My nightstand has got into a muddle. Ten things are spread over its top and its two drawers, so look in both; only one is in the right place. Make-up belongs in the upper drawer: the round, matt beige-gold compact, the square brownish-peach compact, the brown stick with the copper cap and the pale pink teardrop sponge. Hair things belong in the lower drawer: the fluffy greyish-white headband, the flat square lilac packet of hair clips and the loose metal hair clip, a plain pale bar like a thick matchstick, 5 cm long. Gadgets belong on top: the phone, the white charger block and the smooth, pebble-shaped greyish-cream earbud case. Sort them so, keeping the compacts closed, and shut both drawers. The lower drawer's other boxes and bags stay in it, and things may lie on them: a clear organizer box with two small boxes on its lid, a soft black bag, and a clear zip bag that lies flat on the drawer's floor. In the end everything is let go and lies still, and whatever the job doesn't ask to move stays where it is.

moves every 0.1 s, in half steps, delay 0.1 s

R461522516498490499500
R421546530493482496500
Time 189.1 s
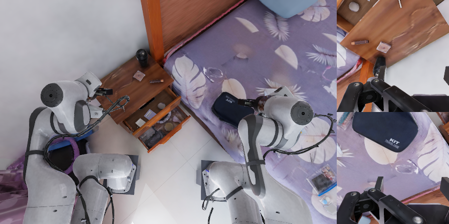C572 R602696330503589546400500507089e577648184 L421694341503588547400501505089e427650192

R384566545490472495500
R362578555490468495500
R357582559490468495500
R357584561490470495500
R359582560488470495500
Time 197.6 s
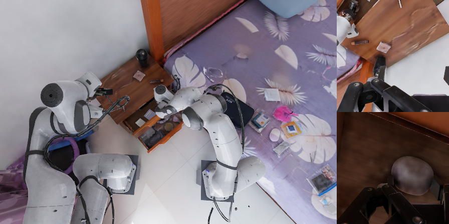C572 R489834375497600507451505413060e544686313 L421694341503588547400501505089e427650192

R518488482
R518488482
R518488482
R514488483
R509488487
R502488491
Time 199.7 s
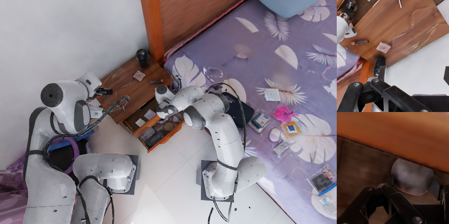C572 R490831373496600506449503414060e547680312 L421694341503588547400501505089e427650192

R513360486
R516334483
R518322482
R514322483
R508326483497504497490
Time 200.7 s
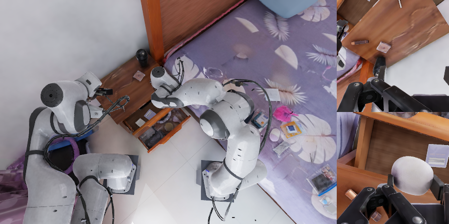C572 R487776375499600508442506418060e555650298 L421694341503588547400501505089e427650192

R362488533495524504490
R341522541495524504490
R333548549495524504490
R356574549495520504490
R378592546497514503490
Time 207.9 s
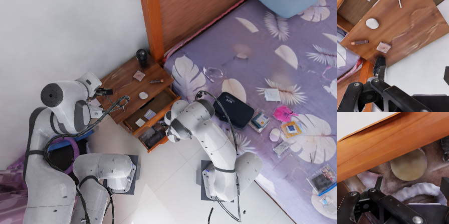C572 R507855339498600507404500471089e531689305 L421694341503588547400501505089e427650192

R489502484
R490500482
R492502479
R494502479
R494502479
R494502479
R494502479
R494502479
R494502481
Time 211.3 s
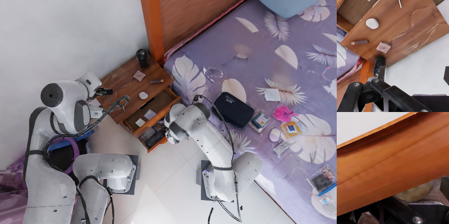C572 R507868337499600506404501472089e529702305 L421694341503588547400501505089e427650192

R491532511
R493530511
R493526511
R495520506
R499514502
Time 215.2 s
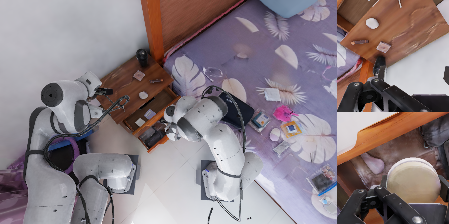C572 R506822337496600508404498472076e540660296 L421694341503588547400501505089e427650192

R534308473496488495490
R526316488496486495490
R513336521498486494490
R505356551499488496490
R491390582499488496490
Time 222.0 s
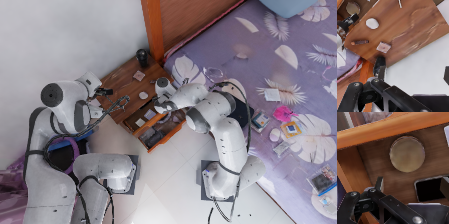C572 R491805379495599511412500453089e548664305 L421694341503588547400501505089e427650192

R571400429497470497492
R596444407499468496493
R611472390499468498500
R618496384502468501500
R617510380503468503500
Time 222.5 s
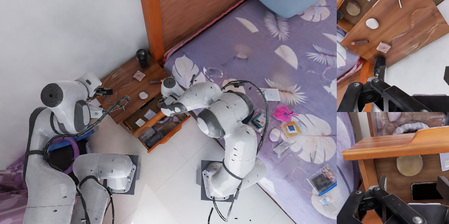C572 R504796367494599512420503440081e556650298 L421694341503588547400501505089e427650192

R604526392505470503500
R592538408504472501500
R571558431504478501500
R552576449502484499500
R525604472502490499500
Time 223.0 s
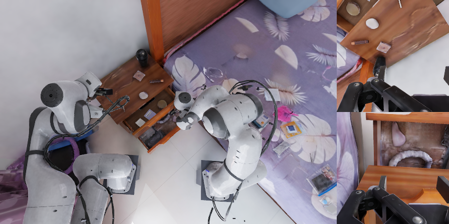C572 R521805352491599513428503431081e558650299 L421694341503588547400501505089e427650192

R507628488500492500500
R494648500500492500500
R487662514
R485666525
R482666530
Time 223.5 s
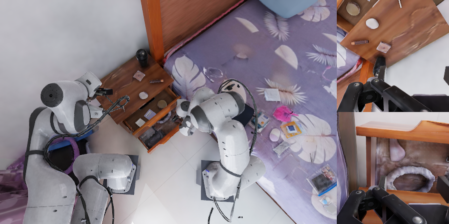C572 R522832348491599511431502428081e549668308 L421694341503588547400501505089e427650192

R479648533
R479630533
R480604531
R482582530
R485558525
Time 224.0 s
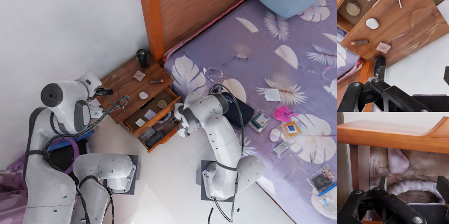C572 R520852351491599511431502427081e544687313 L421694341503588547400501505089e427650192

R488540522
R490522515
R491512513
R495506510
R494506508
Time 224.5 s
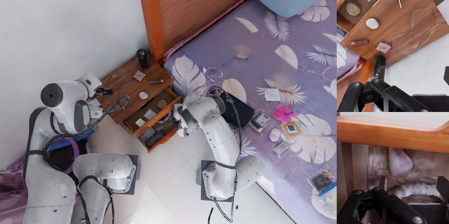C572 R519855353490599512431502427081e544693314 L421694341503588547400501505089e427650192

R496506507
R497506505
R497506505
R497506505
R497506505
R497506505
R497506503
R499506502
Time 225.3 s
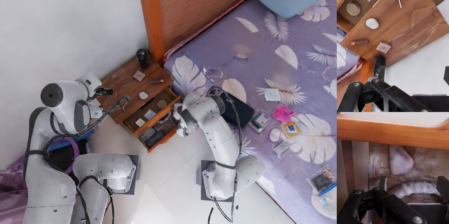C572 R519855353490599513430503428081e543693314 L421694341503588547400501505089e427650192

R498506501
R498506501
R500506500
R498534509
R498558515499494498500
R498562515
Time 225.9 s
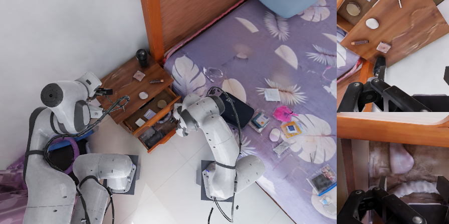C572 R518855355490599514431503428081e543693314 L421694341503588547400501505089e427650192

R504580505
R514594490494498495500
R521600479492500494500
R500500500500500500500
R500500500
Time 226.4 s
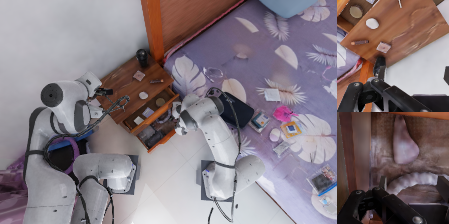C572 R516858358489598516431504427081e543696314 L421694341503588547400501505089e427650192

R493482506
R494478508
R497480503
R500482500
R502482499
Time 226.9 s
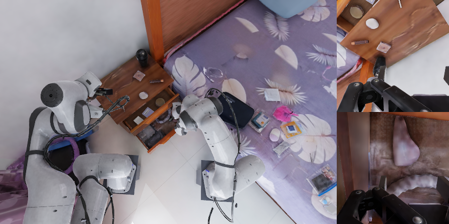C572 R515858359488598517432504427081e543698314 L421694341503588547400501505089e427650192

R502482499
R508486493498500499500
R514490485495500497500
R521494479494500495500
R528498473492500494500
R525512478492500494500
R519526486494500495500
R512540492495500497500
R510548497
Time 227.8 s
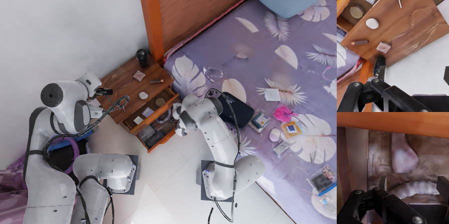C572 R517862356490598514432504427081e543701314 L421694341503588547400501505089e427650192

R507544502
R507540502
R506532500
R508526500
R506518500
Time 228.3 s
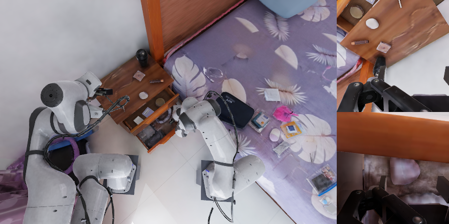C572 R518868355490599514432504427081e543706314 L421694341503588547400501505089e427650192

R505516503
R505516503
R505512503
R505512503
R505510503
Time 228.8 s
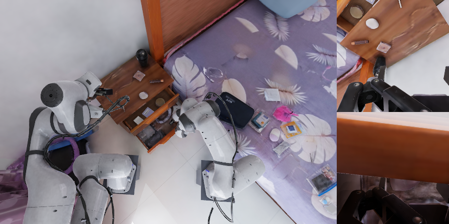C572 R518871355490599514432504427081e543709314 L421694341503588547400501505089e427650192

R505508503
R505506503
R505504503
R505502503
R505502503
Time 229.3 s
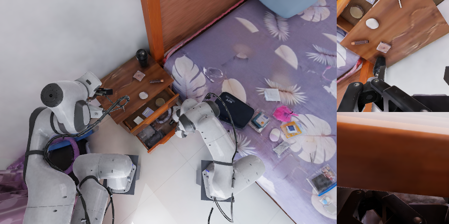C572 R518873355490599514432504427081e543711314 L421694341503588547400501505089e427650192

R505500503
R505500503
R504500501
R506498500
R506498500
R506498500
R506498500
R506498500
R504498501
hold
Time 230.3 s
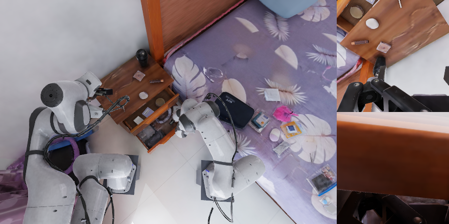C572 R519873355490599514431504427081e543711314 L421694341503588547400501505089e427650192

hold
R499498496
R497498497
R497498497
hold
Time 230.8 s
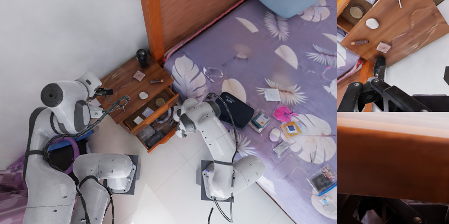C572 R519873355490599514431503427081e544711315 L421694341503588547400501505089e427650192

hold
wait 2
R500498500499500498460
R500498500499500498460
R500496500499500498460
R500496500500500500460
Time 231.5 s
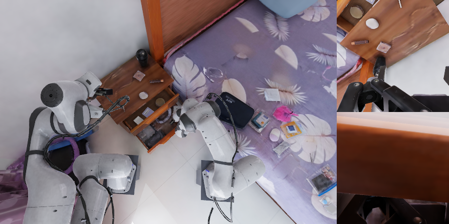C572 R518873355490599513431503427055e544711315 L421694341503588547400501505089e427650192

R500496500500500500460
R506500498499500498460
R510502497499500498460
R510502497499500498460
R510502497499500498460
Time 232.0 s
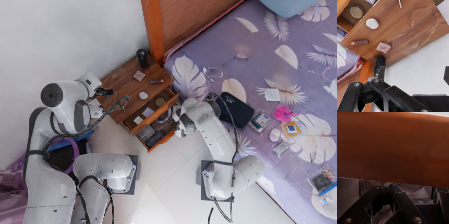C572 R518872355490599514431503427045e544710315 L421694341503588547400501505089e427649192

R510502497
R508502498
R508502498
R506484500 L515524508496494499500
R502468501 L532548516491488498500
R499450504 L546572522488482495500
R499448502 L543566525491484497500
R504438493 L546572528490482495500
R509432483 L548574530490480495500
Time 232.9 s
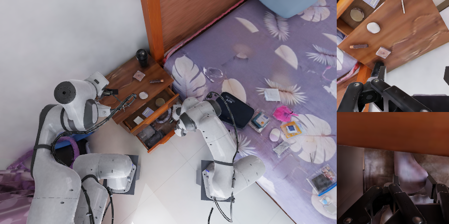C572 R517868357490599514431504427045e544707315 L426702343501591542400502497089e428645196

R515428475 L555580532488478493500
R514436475 L546566528490482495500
R511426480 L546570528490482495500
R508416485 L548572530490480495500
R505404490 L555582530488478493500
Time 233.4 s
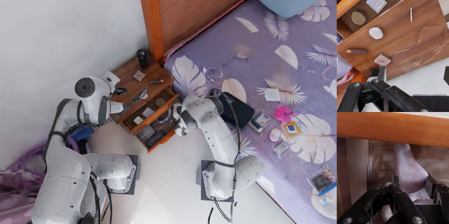C572 R519860355491599513431503428045e544697315 L433714347498593536401504486089e431637206

R505416490 L547568526490482495500
R505408490 L547572524490482495500
R507402488 L547574524490480495500
R509392487 L552582526488478493500
R509410487 L540564524490482495500
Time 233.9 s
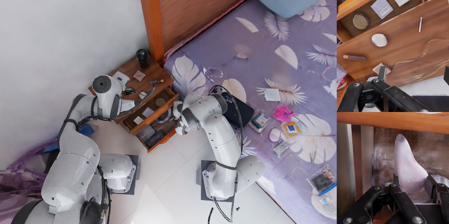C572 R518847356490599514431503428045e545685313 L442727349497596529403504474089e433630218

R507402488 L540568522490480495500
R505398488 L538572522489478493500
R503388491 L542582521488476493500
R503406489 L535566519490482495500
R506400486 L534570517490482495500
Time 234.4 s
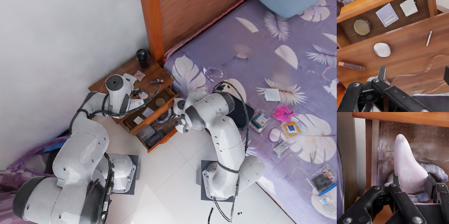C572 R518832357491599514431504428045e548672310 L448740351496598521407504463089e435625232

R507396481 L534572515490480495500
R508388477 L537582512488478493500
R508402479 L530570510490482495500
R509396481 L529574506490480495500
R508392483 L528580502490480495500
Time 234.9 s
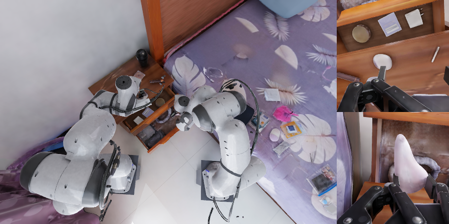C572 R519818356491599513431503428045e554659305 L453753350496599514411503454089e437623246

R506384484 L529588498490478495500
R506400486 L525574499490482495500
R509396487 L523580500490482495500
R509394489 L521584500490480495500
R510388491 L522594498488478495500
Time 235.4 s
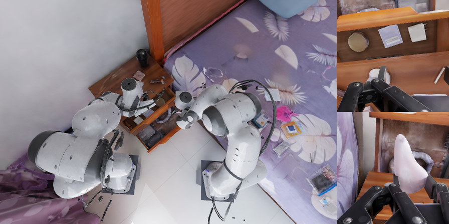C572 R519801355491599512431502427045e563646297 L457768347498600506419502442089e437624263

R508408493 L518578499491482497500
R520412503 L519582501493486496500
R526420509 L520586503495488497500
R530418516 L519596501495488497500
R525434514 L516580504496490495500
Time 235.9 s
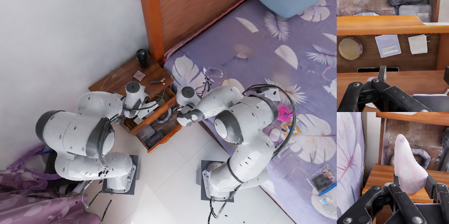C572 R523788357491599512432502427045e570638290 L459782345498600501423499436089e435627279

R534438523 L514586504496494495500
R540444530 L512590507
R547444538 L512598507
R539452534 L514582506
R542456544 L514580506
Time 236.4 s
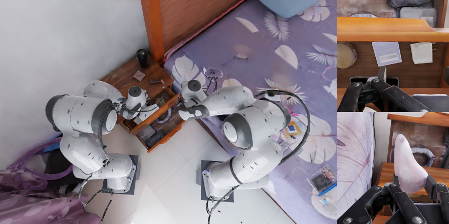C572 R530781362491599512432502427045e575635286 L460796345500600499425499434089e435634294

R546460555 L512578507
R553460568 L509582510
R542466558 L509566508
R545466562 L509550508
R546468564 L507536508
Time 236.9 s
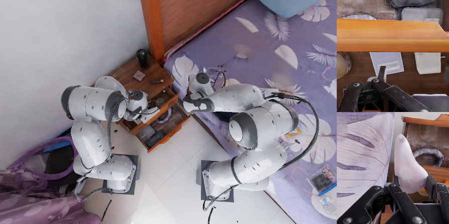C572 R541776371491599512432503427045e580634285 L460809345500600498425498434089e439642305

R552466570 L505526509
R541472563 L505518509
R545470566 L512510499
R544472570 L519506492
R550468577 L525502484
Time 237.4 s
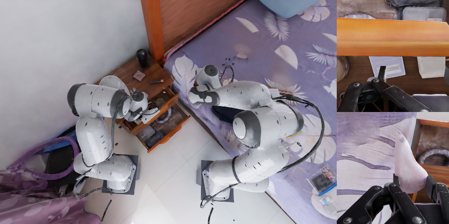C572 R551772379492599512432503427045e583634286 L461811345500600498425498434089e441645308

R539474568 L521500486
R541472569 L522500481
R542470571 L518500478
R550464577 L519500473
R541468567 L516498477
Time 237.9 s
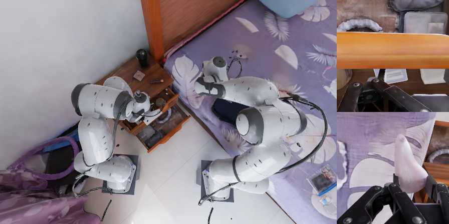C572 R561767389492599512432503427045e586636287 L464812343499600498424498435089e444646308

R543466569 L527498465
R546464570 L541498448
R550458577 L555498432
R538468564 L549496440
R537468562 L554496430
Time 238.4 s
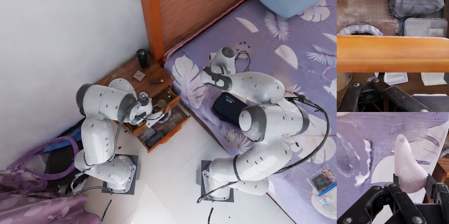C572 R570760399491599512432503427045e590637289 L469812337499600499424499435089e450646306

R538468560 L560494426
R532472553 L551492433
R532472553 L559490424
R531474549 L562490419
R523478543 L554488428
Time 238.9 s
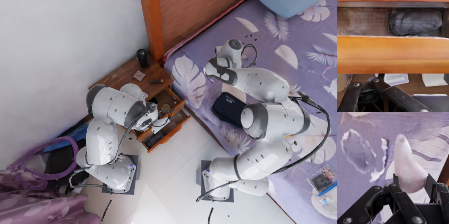C572 R576755405491599512432503426045e592638290 L479813327499600499424498435089e458646302

R520484538 L552488428
R513488531 L547486434
R510492528 L543486439
R509494524 L533486451
R509496522 L529486456
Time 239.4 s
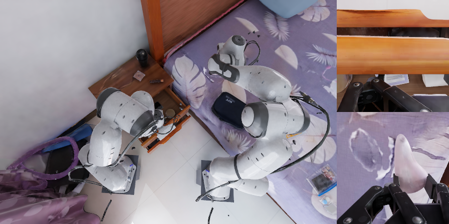C572 R578753408491599512432503426045e593639291 L487813318499600499424498435089e465646297

R508496521 L524484462
R506496519 L521484465
R506496519 L519484467
R505496517 L519484467
R505496517 L519484467
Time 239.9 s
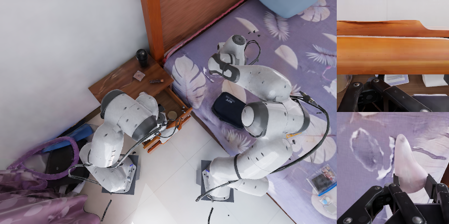C572 R578753408491599512432502426045e593639292 L490813314499600499424498435089e469646294

R505496517 L519484467
R505496517 L518484470
R505496517 L513484473
R505498515 L510484478
R501500512 L507484481
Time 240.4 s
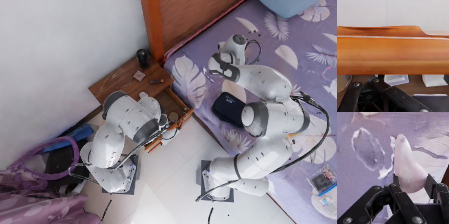C572 R579752409490599513432503427045e593640292 L492813312499600499424498435089e470645293

R498502509 L507484481
R497502505 L507484481
R497500503 L507484481
R497500503 L507484481
R497500503 L507484481
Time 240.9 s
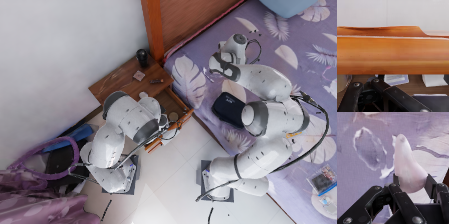C572 R579753410490599513432503427045e593640292 L492813312499600499424498435089e470645292

R497500503 L506486484
R497500503 L505488488
R497500503 L502492493
L501496498
hold
